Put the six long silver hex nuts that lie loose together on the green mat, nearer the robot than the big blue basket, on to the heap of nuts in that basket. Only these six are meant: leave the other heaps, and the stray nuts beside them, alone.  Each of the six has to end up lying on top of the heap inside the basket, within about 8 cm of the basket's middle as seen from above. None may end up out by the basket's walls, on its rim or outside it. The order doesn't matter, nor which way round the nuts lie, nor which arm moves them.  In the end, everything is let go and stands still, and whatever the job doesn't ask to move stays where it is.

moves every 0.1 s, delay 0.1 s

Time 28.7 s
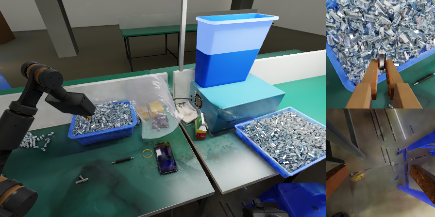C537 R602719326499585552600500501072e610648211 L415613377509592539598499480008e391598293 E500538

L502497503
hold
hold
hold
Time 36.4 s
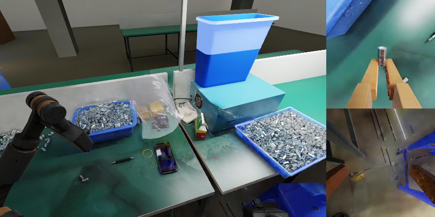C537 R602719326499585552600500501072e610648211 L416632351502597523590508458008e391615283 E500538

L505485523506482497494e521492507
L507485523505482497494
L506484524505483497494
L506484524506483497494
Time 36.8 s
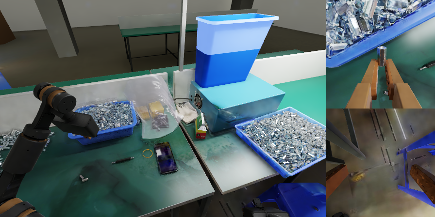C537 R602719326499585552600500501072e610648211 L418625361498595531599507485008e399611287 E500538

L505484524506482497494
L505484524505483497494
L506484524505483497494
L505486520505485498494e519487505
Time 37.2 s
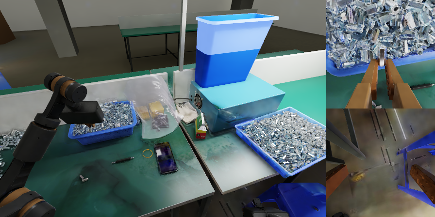C537 R602719326499585552600500501072e610648211 L419619372493592538599503512008e405605290 E500538

L504489516504488498494e517489504
L503494508502494498494
L501498502
hold
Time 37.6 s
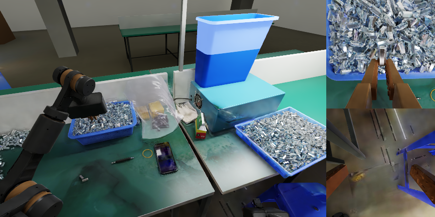C537 R602719326499585552600500501072e610648211 L420616377489591541597500526008e410601292 E500538

hold
L501504504
L502508508
L501508509
L500510507
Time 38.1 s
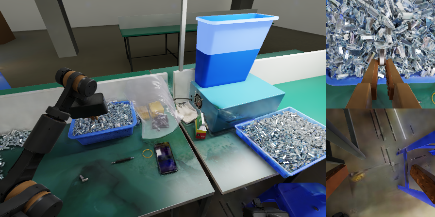C537 R602719326499585552600500501072e610648211 L421618380489591541597500526008e410601292 E500538

L501512505
L501512504
L500510502500499501494
L500508501
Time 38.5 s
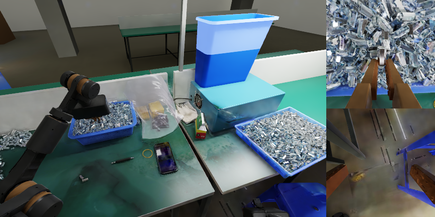C537 R602719326499585552600500501072e610648211 L421621382489590541597500526008e410601292 E500538

L501504500500500500514
L500501500500500500507
Le505500499
Le505500499
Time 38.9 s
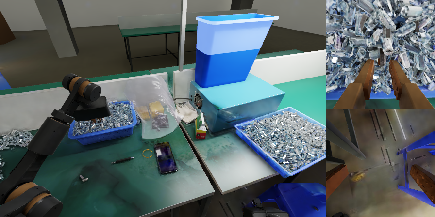C537 R602719326499585552600500501072e610648211 L421623382488590541596500526016e410602291 E500538

hold
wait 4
L500497500
L500493500
L498489490500495497506
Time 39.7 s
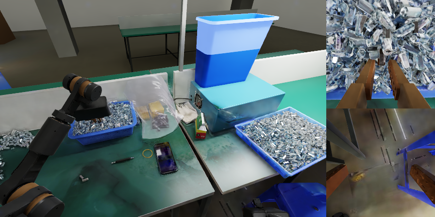C537 R602719326499585552600500501072e610648211 L421622382488590541596500526015e411602291 E500538

L496486480501490495506
L496483473502486493500
L496481468502484492500
L499489481501491495500
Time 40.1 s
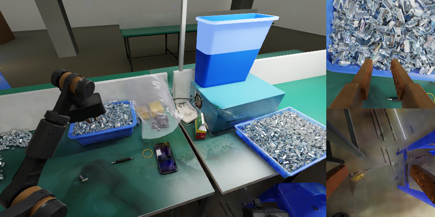C537 R602719326499585552600500501072e610648211 L419615373488590541590492542020e414604290 E500538

L501498496
hold
hold
hold
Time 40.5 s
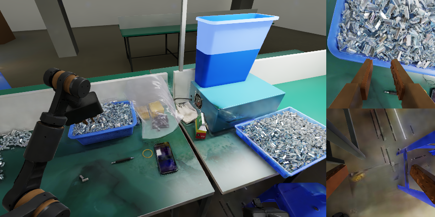C537 R602719326499585552600500501072e610648211 L419613370489590541588490547020e416607287 E500538

L494523479493494496500e505514490
L484572427478479488500e516540466
L480603383466467484500e523557446
L487582395469473488500e520544451
L496535451486489495500e509518477
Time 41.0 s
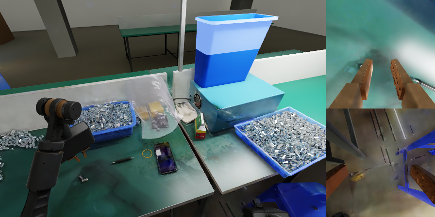C537 R602719326499585552600500501072e610648211 L414642337497600506567497575020e422620276 E500538

L501507491498498498500
hold
hold
hold
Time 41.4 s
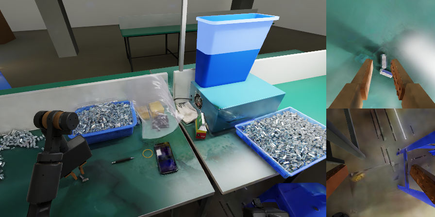C537 R602719326499585552600500501072e610648211 L414647329500600499562501578020e424624270 E500538

hold
L501505501500497501500
L503511503500494501500
L503508502500496500500
L501507500
L500509500
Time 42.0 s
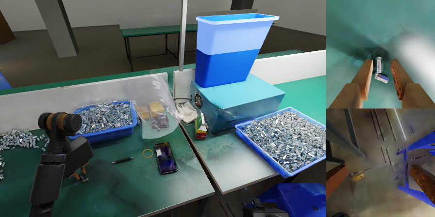C537 R602719326499585552600500501072e610648211 L415650331500600500558500581020e425624270 E500538

L500507499499500500480
L500502499499500500480
L500500500500500500488
L500500500500500500493
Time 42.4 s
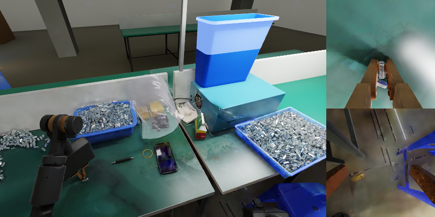C537 R602719326499585552600500501072e610648211 L415652331500600500558500581008e425625269 E500538

L500500500500500500493
L500500500500500500493
L500494500
L500488500
L504479513503505502493
L507472527507510504493
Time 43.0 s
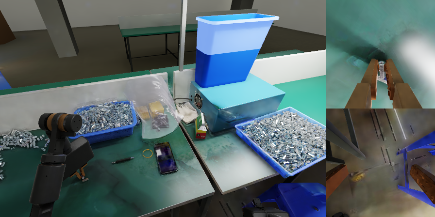C537 R602719326499585552600500501072e610648211 L415649331499600499559501581008e425623271 E500538

L509470537509513506493
L510469541509514507493
L510469543509515507493
L511469544509515506493
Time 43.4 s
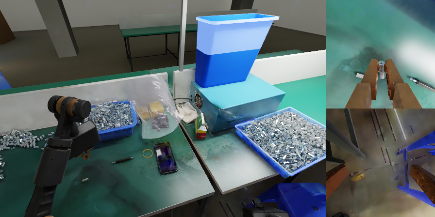C537 R602719326499585552600500501072e610648211 L419637346492599512573498568008e423616279 E500538

L511470544509514506493
L511469544510514507493
L511470544510515507493
L511470544509515506493
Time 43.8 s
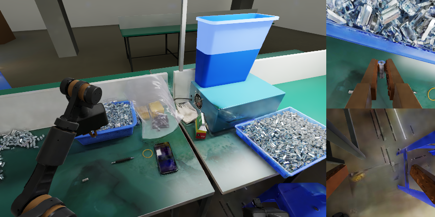C537 R602719326499585552600500501072e610648211 L423625366487595528587497550008e421606287 E500538

L508474537507512505493
L507478531507509505493
L504488517504505503493
L500496504
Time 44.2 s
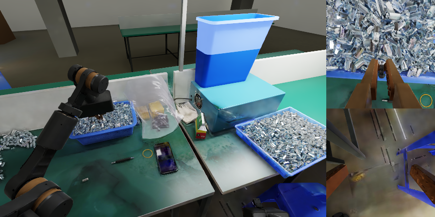C537 R602719326499585552600500501072e610648211 L426615380486591540594499534008e418598292 E500538

hold
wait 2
L502504504
L503508508
L503508508
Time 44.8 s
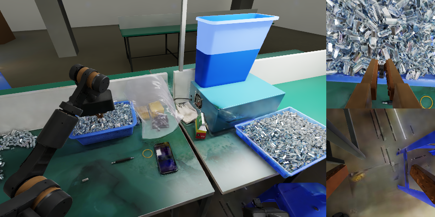C537 R602719326499585552600500501072e610648211 L426616382485590540594500534008e418597293 E500538

L502509507
L501512505
L501511504
L501508503
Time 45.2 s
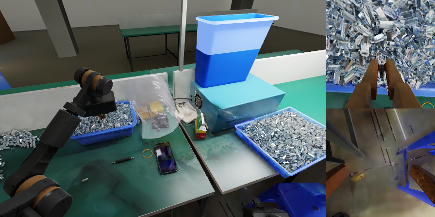C537 R602719326499585552600500501072e610648211 L427620385485590541594500533008e418596293 E500538

L500508501
L500505500500500499514
L501502500500500499507
hold
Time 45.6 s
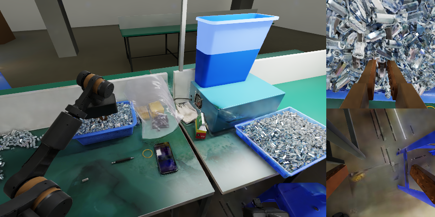C537 R602719326499585552600500501072e610648211 L428622385486590541594500533015e418597292 E500538

hold
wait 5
L500496500
L499493500
L498489490500506500505
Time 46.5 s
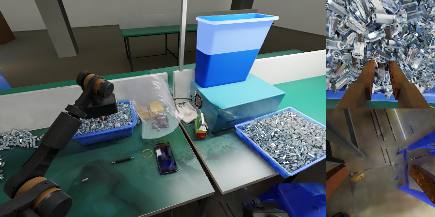C537 R602719326499585552600500501072e610648211 L428622385486590541594500533015e418598292 E500538

L497486480500511500505
L496483473500515500500
L495482468500518500500
L497489482500510500500e499509495
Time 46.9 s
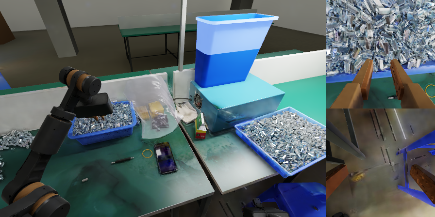C537 R602719326499585552600500501072e610648211 L427615376494590542599499516020e416601291 E500538

L499498496e504502498
hold
hold
hold
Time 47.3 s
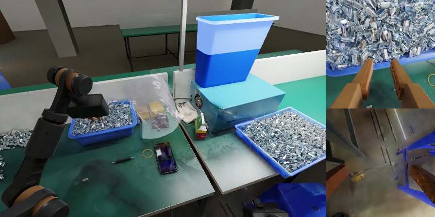C537 R602719326499585552600500501072e610648211 L426613373496590542599500511020e415603290 E500538

L500503498500502501500e497503499
L499510491497509503500e490507498
L498520482494518505500e482512496
L495529473492525507500e473518493
L494536464490531509500e467521491
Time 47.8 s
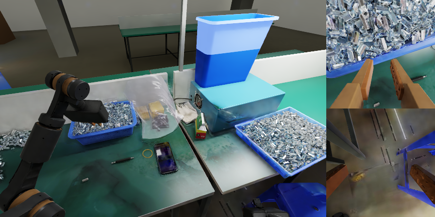C537 R602719326499585552600500501072e610648211 L426619368500593538599504490020e410607288 E500538

L492540456488536510500e464522488
L490542449486538510500e462521486
L489541445486538508500e462519485
L488537445486536507500e465517484
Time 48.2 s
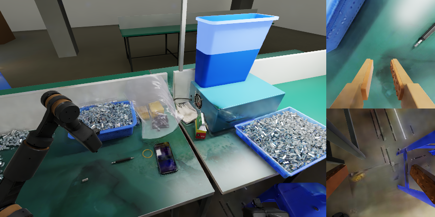C537 R602719326499585552600500501072e610648211 L424635348503598519578509438020e396615283 E500538

L488530449487532506500e471513486
L489522459490524504500e478509488
L493513475494514502500e486505493
L497505491497505501500e495502497
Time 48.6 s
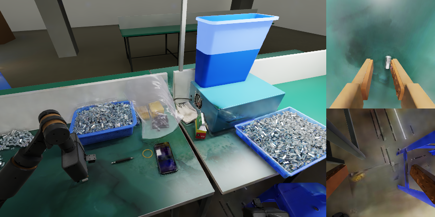C537 R602719326499585552600500501072e610648211 L420646329501600501546501411020e385620278 E500538

L499501498
hold
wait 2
L501506499501501500500
L502512498501502500500
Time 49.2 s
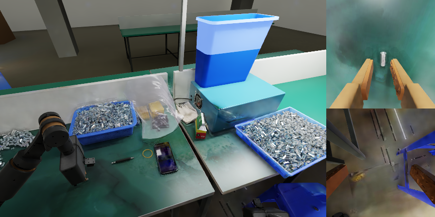C537 R602719326499585552600500501072e610648211 L420647327500600500543500410020e383621277 E500538

L501513498
L500512499
L500506500500500500481
L500502499499500500481
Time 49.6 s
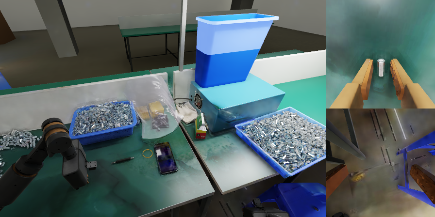C537 R602719326499585552600500501072e610648211 L421651327500600500542500409015e383622275 E500538

L500500500500500500489
L500500500500500500493
L500500500500500500493
L500500500500500500493
L500494500
L500487500
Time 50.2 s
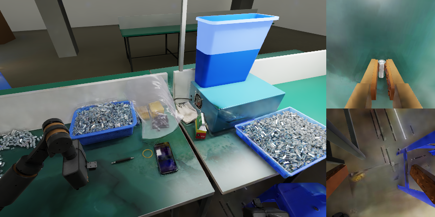C537 R602719326499585552600500501072e610648211 L420652327500600500542500409008e383623275 E500538

L499482509502494498493
L499479520505489496493
L499477527506486495493
L498476531506484495493
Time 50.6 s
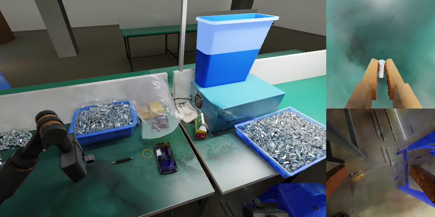C537 R602719326499585552600500501072e610648211 L419644332503600504551502414008e384620277 E500538

L498477532506483494493
L498477533507483494493
L498477533507484495493
L498477533506484495493
